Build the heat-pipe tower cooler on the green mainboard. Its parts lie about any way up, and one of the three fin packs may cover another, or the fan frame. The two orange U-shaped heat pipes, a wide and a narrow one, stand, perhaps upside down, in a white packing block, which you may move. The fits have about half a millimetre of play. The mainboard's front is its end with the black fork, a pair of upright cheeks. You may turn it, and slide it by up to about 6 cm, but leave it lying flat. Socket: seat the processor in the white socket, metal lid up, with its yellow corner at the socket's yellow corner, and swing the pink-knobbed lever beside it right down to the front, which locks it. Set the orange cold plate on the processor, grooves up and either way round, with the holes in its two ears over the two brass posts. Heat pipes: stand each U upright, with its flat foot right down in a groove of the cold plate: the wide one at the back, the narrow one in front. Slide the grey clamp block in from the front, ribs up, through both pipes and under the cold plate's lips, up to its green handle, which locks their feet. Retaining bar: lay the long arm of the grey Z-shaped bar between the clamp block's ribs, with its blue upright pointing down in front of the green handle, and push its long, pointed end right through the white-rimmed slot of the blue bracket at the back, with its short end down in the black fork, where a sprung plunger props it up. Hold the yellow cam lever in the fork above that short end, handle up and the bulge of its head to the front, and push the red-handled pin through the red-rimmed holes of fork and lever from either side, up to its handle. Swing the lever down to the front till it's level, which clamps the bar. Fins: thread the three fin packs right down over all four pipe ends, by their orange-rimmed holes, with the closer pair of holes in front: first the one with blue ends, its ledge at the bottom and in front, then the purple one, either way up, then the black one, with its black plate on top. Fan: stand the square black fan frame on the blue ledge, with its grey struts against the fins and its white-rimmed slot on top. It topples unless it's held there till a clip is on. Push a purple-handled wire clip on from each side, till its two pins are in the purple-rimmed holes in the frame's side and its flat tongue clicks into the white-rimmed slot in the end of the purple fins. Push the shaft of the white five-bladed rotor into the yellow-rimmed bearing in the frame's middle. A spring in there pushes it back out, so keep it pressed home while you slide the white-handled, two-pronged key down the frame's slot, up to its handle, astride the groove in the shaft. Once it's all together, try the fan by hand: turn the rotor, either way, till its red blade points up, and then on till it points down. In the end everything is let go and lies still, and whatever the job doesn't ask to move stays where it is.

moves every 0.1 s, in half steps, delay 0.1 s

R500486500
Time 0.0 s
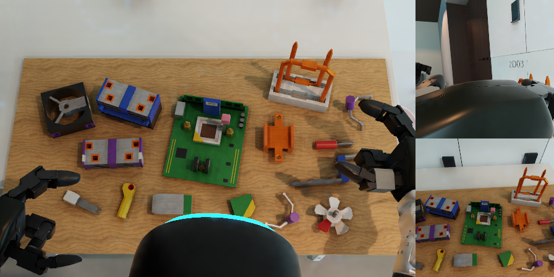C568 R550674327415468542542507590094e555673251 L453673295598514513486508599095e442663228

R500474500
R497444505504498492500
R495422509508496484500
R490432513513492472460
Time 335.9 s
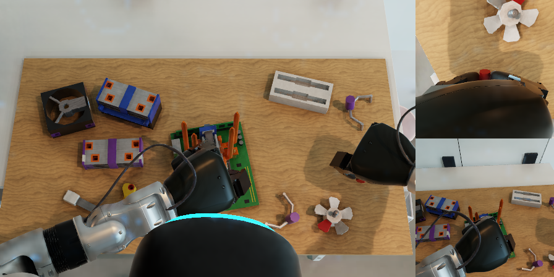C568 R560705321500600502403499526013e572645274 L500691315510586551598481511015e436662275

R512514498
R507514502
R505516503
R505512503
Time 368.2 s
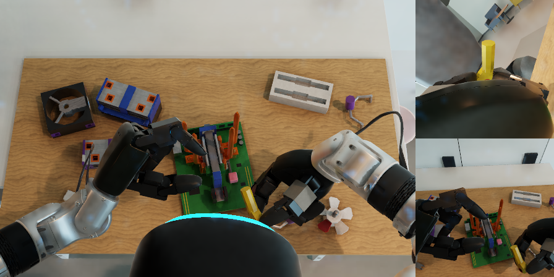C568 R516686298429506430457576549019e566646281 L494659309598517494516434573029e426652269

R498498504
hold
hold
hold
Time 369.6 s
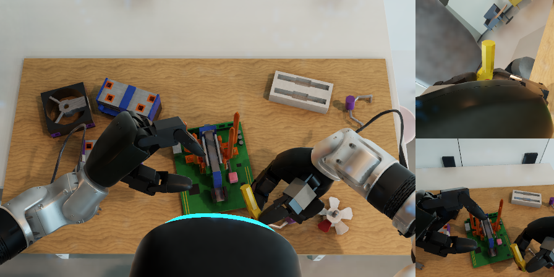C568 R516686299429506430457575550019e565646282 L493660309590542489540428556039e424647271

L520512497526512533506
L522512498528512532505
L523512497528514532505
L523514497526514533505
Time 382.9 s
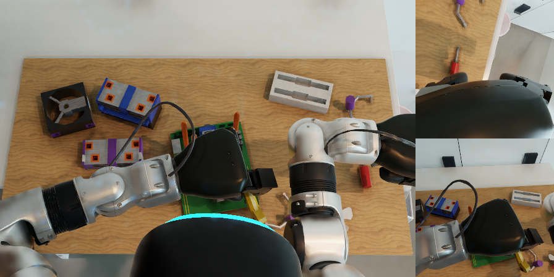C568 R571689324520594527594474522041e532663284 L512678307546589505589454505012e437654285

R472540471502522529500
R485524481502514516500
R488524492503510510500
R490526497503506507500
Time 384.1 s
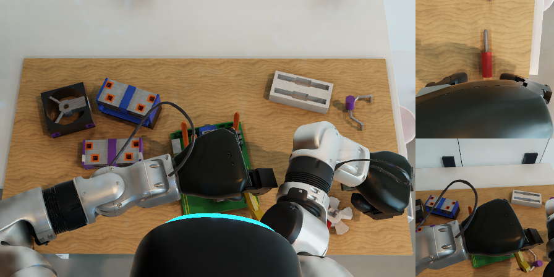C568 R563707317497597524600502502041e525660286 L512678307546589505589454505012e437654285

R503502513502496493500
R506496511502496493500
R509490511502496493500
R509488511504496492500
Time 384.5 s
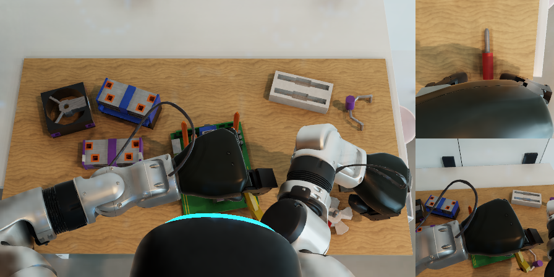C568 R562709318496597524600503503041e525660286 L512678307546589505589454505012e437654285

R509486511504498492500
R510486510503498490500
R506490508501498494500
R505492506
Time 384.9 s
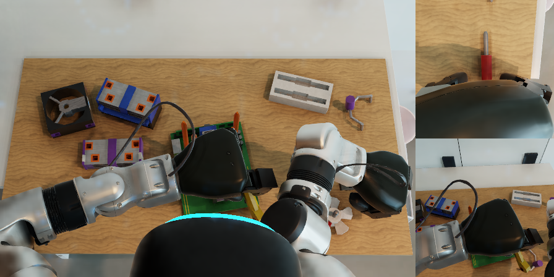C568 R563708318498597525600501503041e525659286 L512678307546589505589454505012e437654285

R502496503
hold
hold
hold
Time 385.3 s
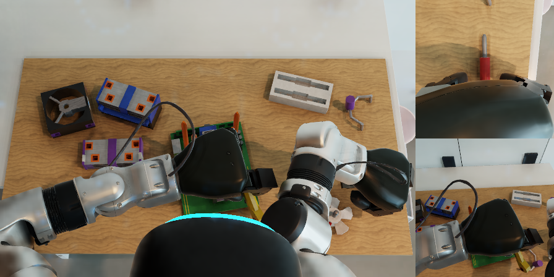C568 R563708319499597525600500504041e526659287 L512678307546589505589454505012e437654285

R501504502
R501508504
R499514506
R498516504
R498514501501500502475
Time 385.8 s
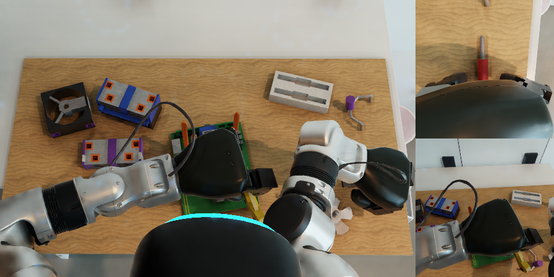C568 R564709320500597525600499504041e527659287 L512678307546589505589454505012e437654285

R497512500501500502475
R500508500500500500465
R498508497498500501474
R499504498501500502487
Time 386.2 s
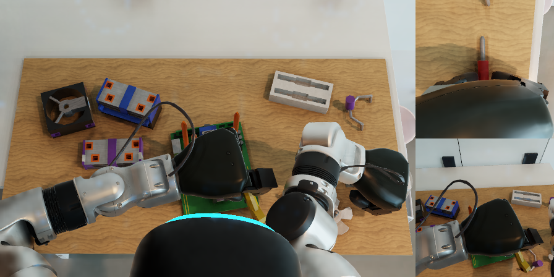C568 R564710320500597525600499504015e527658288 L512678307546589505589454505012e437654285

R499502498501500502492
R499502498501500502492
R499502498500500500492
hold
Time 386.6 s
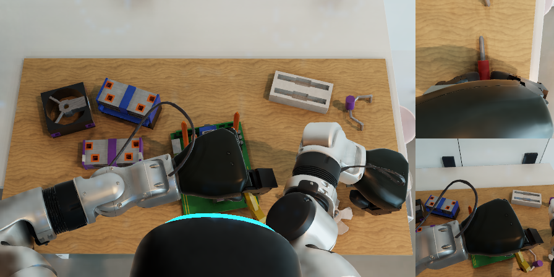C568 R564710320499597526600500504013e527658288 L512678307546589505589454505012e437654285

hold
hold
hold
L495502504515506503493
L489504506529514508493
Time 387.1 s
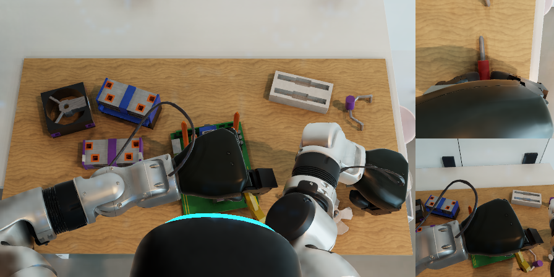C568 R564710320499596526600500504013e527659287 L512678307546589506589454503012e436653285

L486506508540518509493
L485510507540520509493
L486512508540522509493
L486510508540522512493
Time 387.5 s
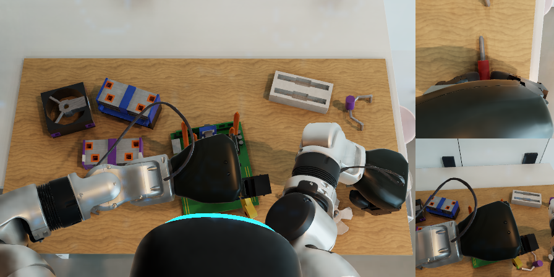C568 R564710320499596526600500504013e527659287 L509679309543587523590460482012e435651286

L485512507540522512493
L483512508539520510493
L485512510540520509493
L485510510540520509493
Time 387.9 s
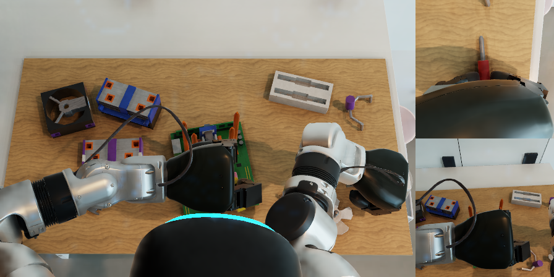C568 R564710320499596526600500504013e527659287 L507680310542583537589470465012e434649286

L485512510542520510493
L485512510540520512493
L486518511539520510493
L487520510535518508493
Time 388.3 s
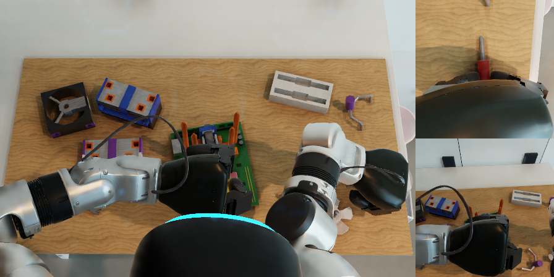C568 R564710320499596526600500504013e527659287 L504683312543574552584488447012e433648286

L489520506528514506493
L494518502515508503493
L497518500506502501493
L499518498
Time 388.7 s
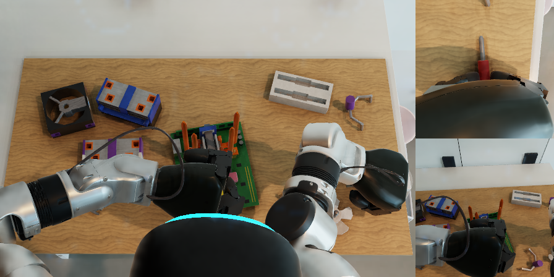C568 R564710320499596526600500504013e527659287 L503686313544568559581498441012e433649285

L500518497
L500518497
L500514497
L500508497
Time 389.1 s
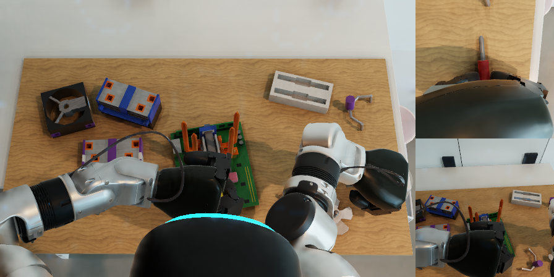C568 R564710320499596526600500504013e527659287 L503688313544568559581498442012e434650285

L500504497
L502504496
L502504496
L502504496
L500502497
hold
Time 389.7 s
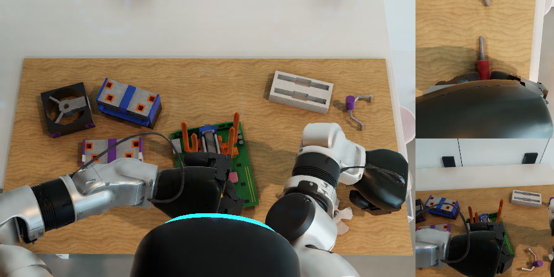C568 R564710320499596526600500504013e527659287 L503688313544568559581498442012e434651285

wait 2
L499504498
L499506498501500502493
L499508498
L500508500
L500510500
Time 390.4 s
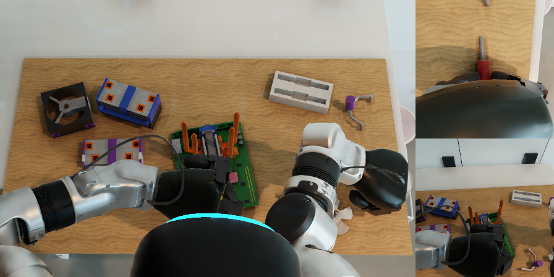C568 R564710320499596526600500504013e527659287 L503689312544568559581498442012e434651285

L500510500
L500510500e503494507
L500512500e505492509
L500510497
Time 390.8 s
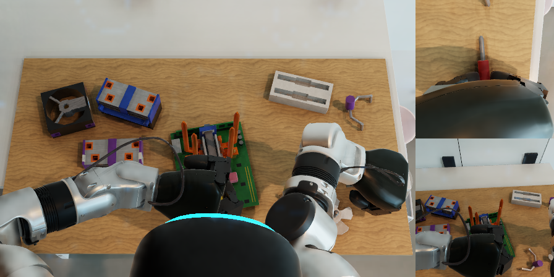C568 R564710320499596526600500504013e527659287 L503690313545566560581499441012e435651285

L498510497
L499504498
hold
hold
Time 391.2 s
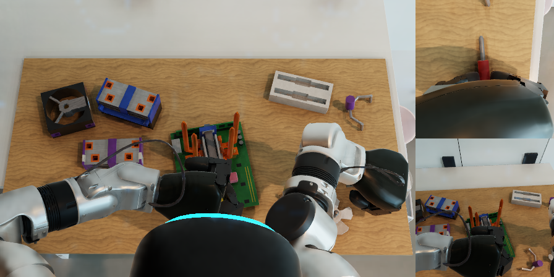C568 R564710320499596526600500504013e527659287 L503691312544567559581498441012e435651286

L498504501502498499493
L497508502504498499493
L497510502506498498493
L497510502507500499493
L498506501
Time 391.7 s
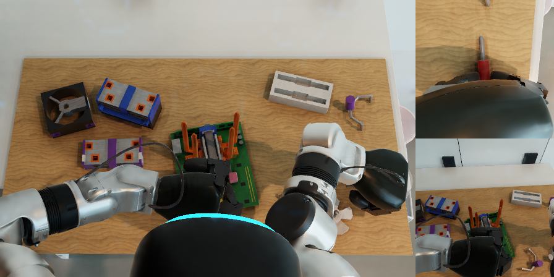C568 R564710320499596526600500504013e527659287 L502693313545566561582498442012e435652285

hold
hold
hold
R500486500
R500472500
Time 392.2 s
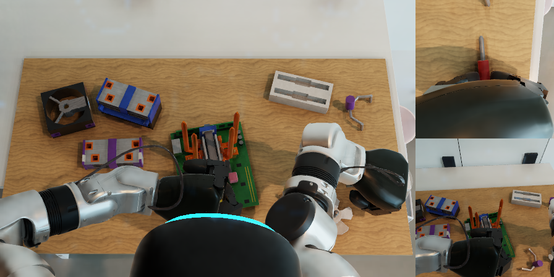C568 R563710320499596526600500504013e527659287 L502693313545565562582499442012e435652285

R515436503496498488492
R536404513496494475492
R551404516493492462492
R562416517494490454492
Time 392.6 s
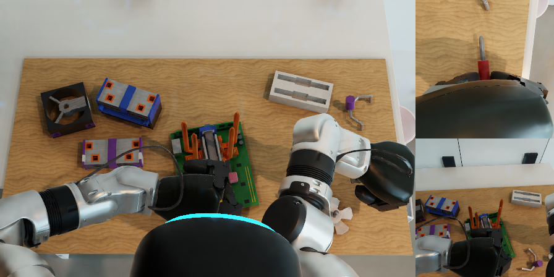C568 R567699320506597522599492507013e527658287 L502693313545565562582499442012e435652285

R560432514491490453492
R558436512490488452492
R552438510488484453492
R547438511488480453492
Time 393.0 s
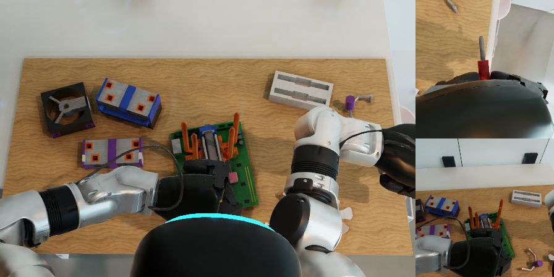C568 R576691321529594516594469515013e530659287 L502693313545565562582499442012e435652285

R532446515490474459492
R519450521491468463492
R500462528495460471492
R480472536495454478492
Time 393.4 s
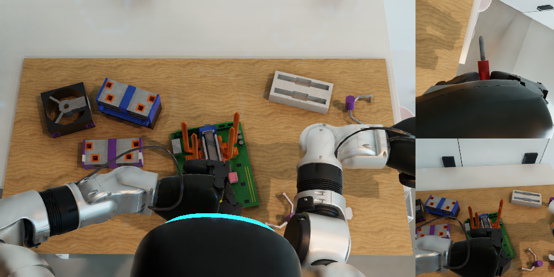C568 R582685322545588514582453534013e535664283 L502693313545565562582499442012e435652285

R462488538495452491492
R459494535495452497492
R451504529493452501492
R447510527492454506492
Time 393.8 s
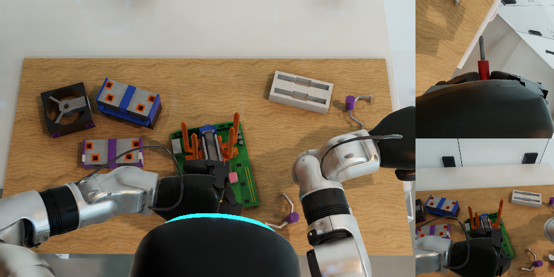C568 R576686326543588521569453555013e540668277 L502693313545565562582499442012e435652285

R449512523492456509492
R448518518492458512492
R446520512490458513492
R443520509491458515492
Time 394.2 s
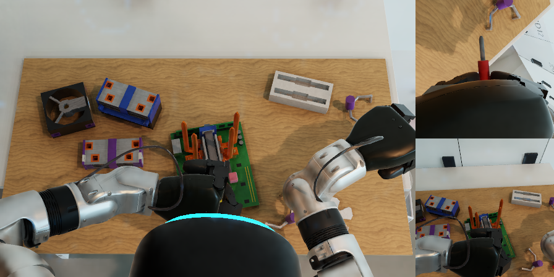C568 R564691329530592524551463578013e543671271 L502693313545565562582499442012e435652285

R443520505490460516492e526502482
R441520503489460519492e528498488
R439524497488462520492
R435524493487462523492
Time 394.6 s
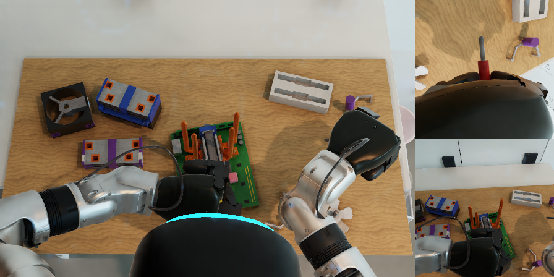C568 R553696328515597521533475591013e546673267 L502693313545565562582499442012e435652285

R438520490489462522492
R442516488489462522492
R441512483489464522492
R439510482487464523492
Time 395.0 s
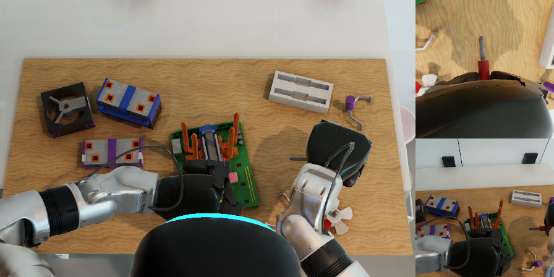C568 R542702325498599513513487598013e548673263 L502693313545565562582499442012e435652285

R438510480489464524492
R443510479489466524492
R463502489494478518492
R468500492496484514492
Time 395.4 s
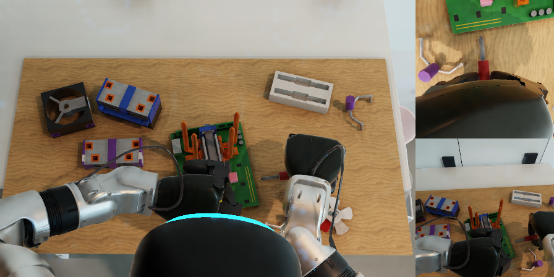C568 R531705320483599502493497600013e549674260 L502693313545565562582499442012e435652285

R471500492497486512492
R471500492497486512492
R475498494499488511492
R480496498499492508492
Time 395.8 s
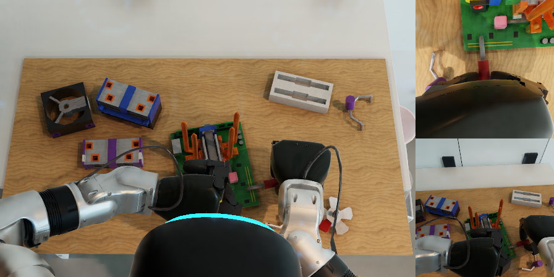C568 R526706318478598497485500599013e549674259 L502693313545565562582499442012e435652285

R487496500501496507492
R491494502
R490492503
R488492504
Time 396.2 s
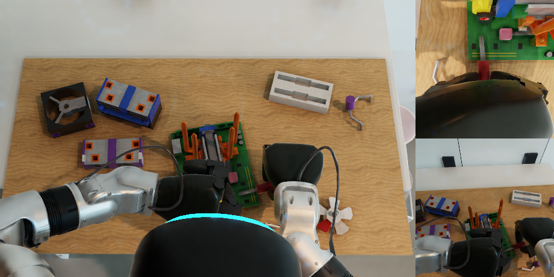C568 R522707317476597494480501598013e549674259 L502693313545565562582499442012e435652285

R491492505
R494492505503502500492
R501492507
R505490509
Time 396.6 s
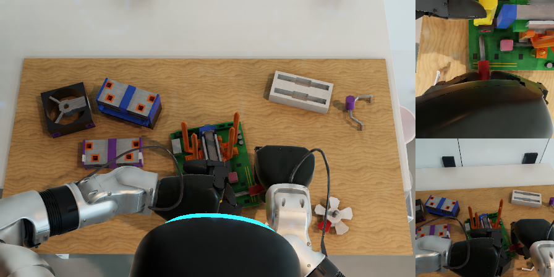C568 R520707316476597494480501598013e548675259 L502693313545565562582499442012e435652285

R506490508
R506490508504504502492
R506490511506504501492
R506490511504504502492
R506492508
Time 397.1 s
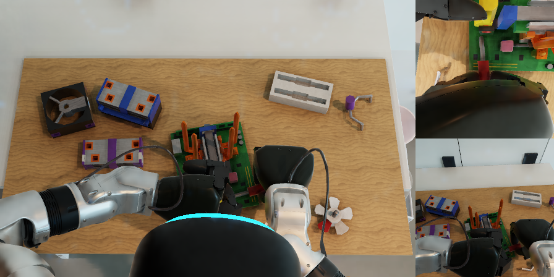C568 R520706316476597494480501598013e547675259 L502693313545565562582499442012e435652285

R504494505
R502496503
hold
hold
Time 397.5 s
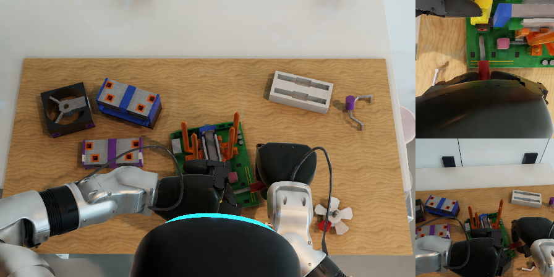C568 R520706317475597496481500598013e547675259 L502693313545565562582499442012e435652285

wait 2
R494500499501500502492
R493500498
R493500498502502503492
R492500496
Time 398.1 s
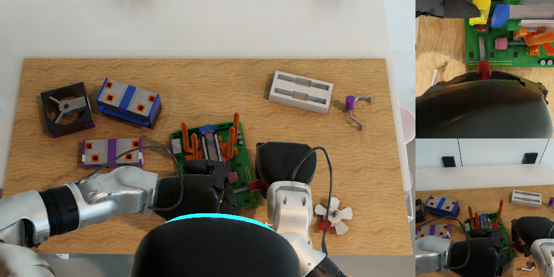C568 R520705317474597497482498598013e547675259 L502693313545565562582499442012e435652285

R493500498
R496500498
hold
hold
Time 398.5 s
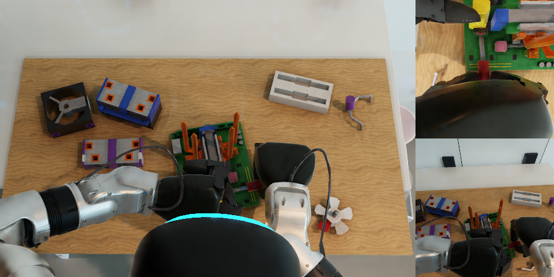C568 R519705317473596498482497598013e547675259 L502693313545565562582499442012e435652285

R496502498
R495502497
R495502497
R495502497
R495502497
R495502497
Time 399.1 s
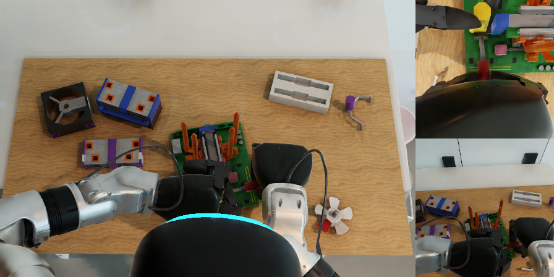C568 R518705317473596498482497598013e546675259 L502693313545565562582499442012e435652285

R493504498
R493504498
R496502498
hold
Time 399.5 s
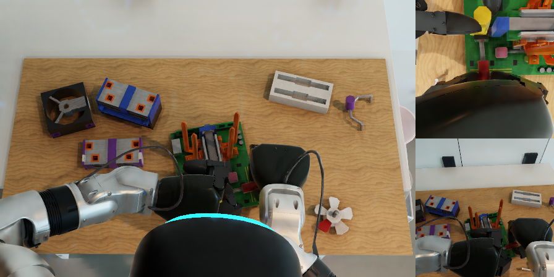C568 R517705317473596498483498598013e545675259 L502693313545565562582499442012e435652285

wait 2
R497500500
R494502499
R492502499
R493502498
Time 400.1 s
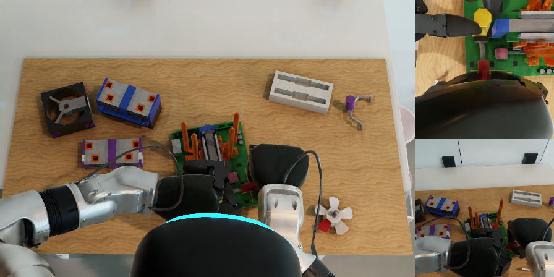C568 R516705317473596497482498598013e545675259 L502693313545565562582499442012e435652285

R494500499502502499492
R494500499
hold
hold
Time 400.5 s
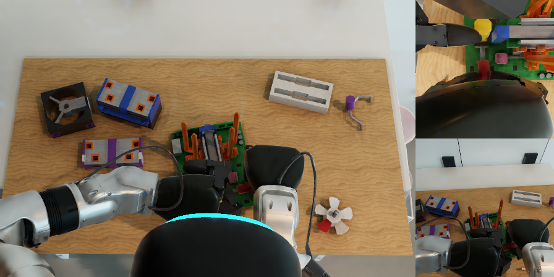C568 R515705316473596498483497598013e544676259 L502693313545565562582499442012e435652285

hold
hold
R497500500
R492500499
R489500499
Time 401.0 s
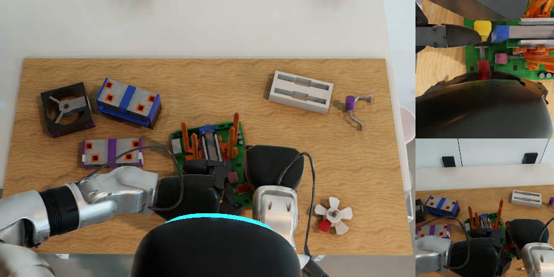C568 R515705316474596498483497599013e543676259 L502693313545565562582499442012e435652285

R488500497
R485500497
R482498494
R481496492
